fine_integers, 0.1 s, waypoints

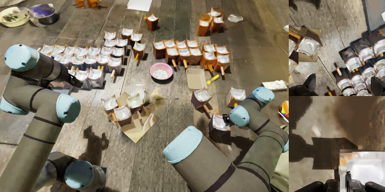R 310 -443 135, 1 5 -100, 15 99 6, 11. L 372 368 415, 49 -2 -87, 45 86 23, 87. Camera -101 21 1009, 55 2 -83, 5 -100 1
30976,-44266,13536,2398,31259,866,1058,37205,36825,41532,7021,25406,1550,8735

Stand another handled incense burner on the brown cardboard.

31340,-42510,17517,130,31401,893,2,37209,36821,41525,6984,25386,1550,8746
